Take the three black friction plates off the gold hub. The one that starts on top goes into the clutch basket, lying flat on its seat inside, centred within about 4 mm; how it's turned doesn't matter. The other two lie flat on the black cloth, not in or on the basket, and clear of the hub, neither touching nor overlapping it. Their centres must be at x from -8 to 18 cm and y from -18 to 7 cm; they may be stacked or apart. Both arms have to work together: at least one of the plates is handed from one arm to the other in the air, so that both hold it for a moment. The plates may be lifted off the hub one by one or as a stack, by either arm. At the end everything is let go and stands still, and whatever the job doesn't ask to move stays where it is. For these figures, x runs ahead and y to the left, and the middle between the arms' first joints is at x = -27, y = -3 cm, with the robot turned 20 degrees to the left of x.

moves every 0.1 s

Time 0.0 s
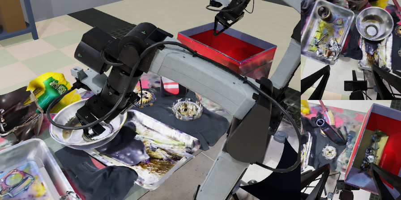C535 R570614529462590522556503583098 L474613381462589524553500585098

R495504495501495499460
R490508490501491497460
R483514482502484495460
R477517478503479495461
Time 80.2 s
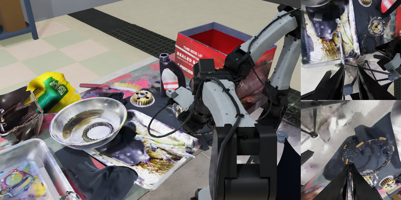C535 R558676457477597496403477493009 L531646417485588545572478566030

R500497500
hold
hold
hold
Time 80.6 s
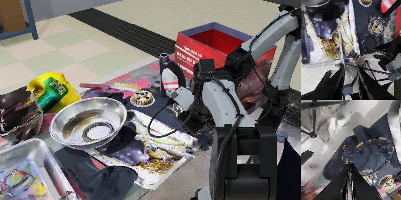C535 R558675457476597495403476494009 L531646417485588545572478566030

hold
R501508500500502497492
R501515501501504495492
R501516501501504495492
R502518501502504494492
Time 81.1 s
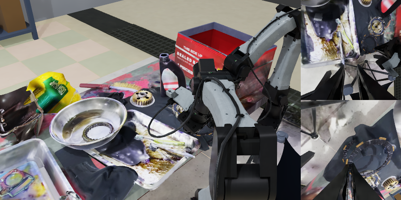C535 R559678457479598496402479496009 L531646417485588545572478566030

R502516501502504494492
R502515501501504495492
R501512500501503496492
R501511500501502496492
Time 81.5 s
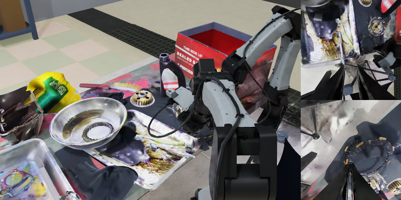C535 R559681458482598498402482500009 L531646417485588545572478566030

R502513501501502495492
R502512501501502495492
R502511501501502496492
R501509501501502497492
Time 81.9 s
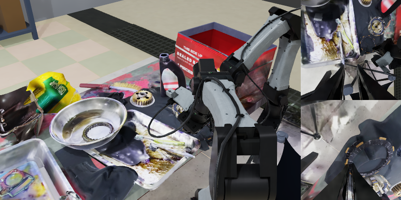C535 R559683458485599499401485501009 L531646417485588545572478566030

R501508501501502497492
R501507501501501497492
R502506501501501497492
R501505501
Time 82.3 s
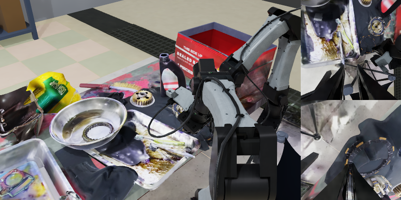C535 R559684458485599499401485503009 L531646417485588545572478566030

R501505501
R501505501
R501505501
R501505501
R501505501
R501503501
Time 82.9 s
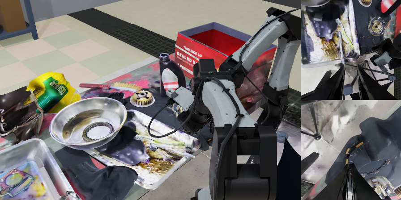C535 R560685458486599499401486503009 L531646417485588545572478566030

R500502501
hold
hold
hold
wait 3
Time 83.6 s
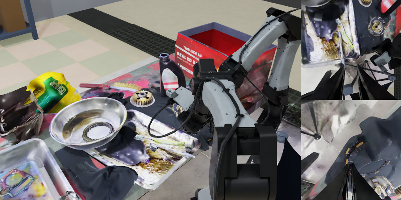C535 R560685458486599500401486503009 L531646417485588545572478566030

hold
hold
hold
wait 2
R501500499500499500516
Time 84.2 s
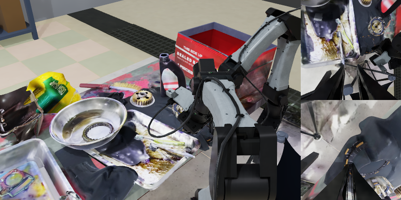C535 R559685458486599500401486503009 L531646417485588545572478566030

R501500499500499500516
R501500499500499500513
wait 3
R497487498498500504500
R494474497496500508500
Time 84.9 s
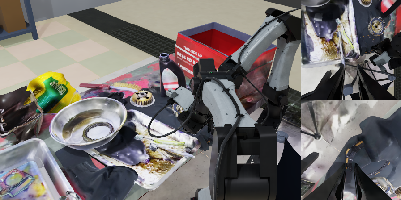C535 R559685458486599500401486503023 L531646417485588545572478566030

R491452496494500515500
R489435495491500521500
R492434497491500521500
R497442499493500519500
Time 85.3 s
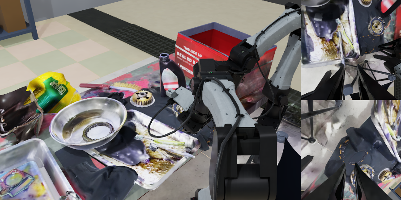C535 R557667457467594492405468505023 L531646417485588545572478566031

R501452501494500515500
R502455501495500514500
R500467500496500511500
R498478500497500507500
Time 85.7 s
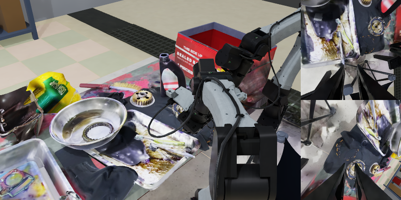C535 R558656457457589487410457506023 L531646417485588545572478566031

R498489500499500504500
R497492499499500503500
R496492499499500504500
R495491499499500504500
R495491499499500504500
R495491499499500504500
R495491499499500504500
R495491499499500504500
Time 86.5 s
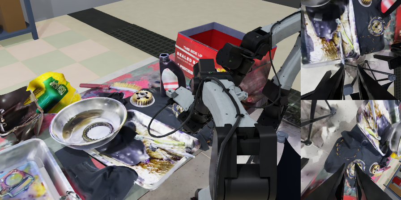C535 R558656457457589487410457506023 L531646417485588545572478566031

R496492499499500504500
R496493499499500503500
R497495499
R497496499
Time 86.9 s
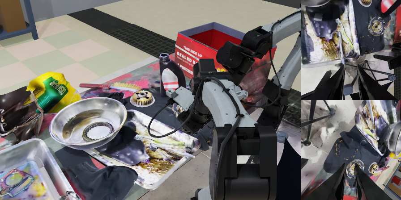C535 R558655457456589487410456507023 L531646417485588545572478566031

R498497500
R498497500
R498497500
R498497499
R498497499
R498497499
R498497499
R498497500
R498497500
R498498499
R498498499
R498499500
R498499500
R498499500
R498499499
R498499499
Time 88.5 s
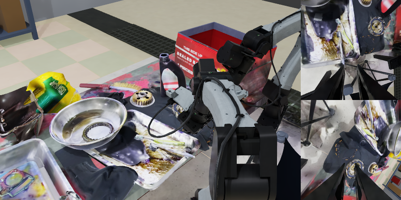C535 R558655457455588486411456507023 L531646417485588545572478566031

R498499500
hold
hold
hold
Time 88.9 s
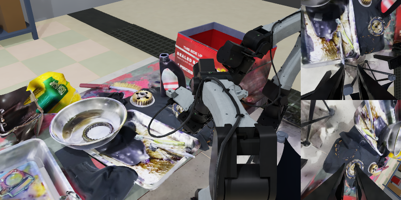C535 R558654457455588486411456507023 L531646417485588545572478566031

hold
hold
hold
hold
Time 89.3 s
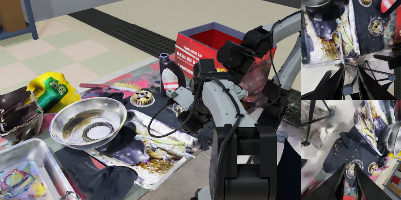C535 R558654457455588486411455507023 L531646417485588545572478566031

done
